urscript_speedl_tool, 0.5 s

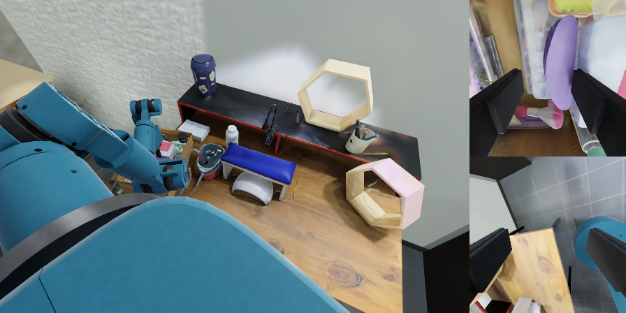R 563 631 -62, 18 96 20, -63 27 -73, 72. L -357 810 657, 0 100 1, 23 -1 97, 45. Base. Head 43 50. Camera 886, 1 77 64, 100 -1 0

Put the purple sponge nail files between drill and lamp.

speedl(in_tool([0.000, 0.000, 0.000, 0.00, 0.00, 0.00]), a=5) # right
rq_move(0) # right
speedl(in_tool([0.002, 0.006, 0.032, -0.01, 0.00, 0.00]), a=5) # left
rq_move(203) # left
set_base([0.000, 0.000, 0.000])
set_head([0.00, 0.00])
